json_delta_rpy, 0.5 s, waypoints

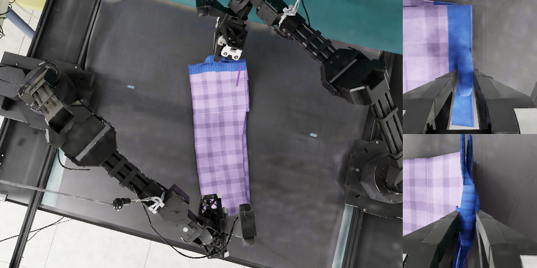R 203 51 99, -57 27 -78, 82 27 -51, 11. L -224 -82 46, 10 -38 -92, -93 -35 5, 12. Camera -161 1 1061, 15 4 -99, 25 -97 0

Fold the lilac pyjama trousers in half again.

{"right": {"position": {"x": 0.0, "y": 0.0, "z": -0.1}, "rotation": {"roll": 0.0, "pitch": 0.0, "yaw": 0.1}, "grip": 0.00}, "left": {"position": {"x": 3.0, "y": -3.2, "z": -15.1}, "rotation": {"roll": -0.3, "pitch": -0.4, "yaw": 0.3}, "grip": 0.00}}
